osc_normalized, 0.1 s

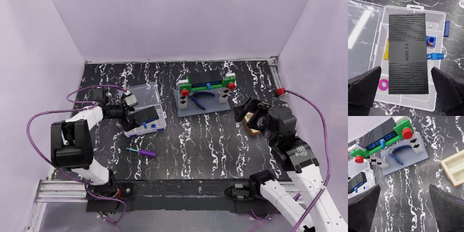R 229 -237 271, 92 11 -37, -5 -91 -41, 86. L 326 220 74, 34 -76 -55, -92 -40 -2, 86. Camera -186 13 939, 51 2 -86, 1 -100 -2

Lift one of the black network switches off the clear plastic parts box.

[0.000, 0.000, 0.000, 0.000, 0.000, 0.000, -1.00, 0.002, 0.002, -0.011, 0.000, 0.000, 0.000, -1.00]
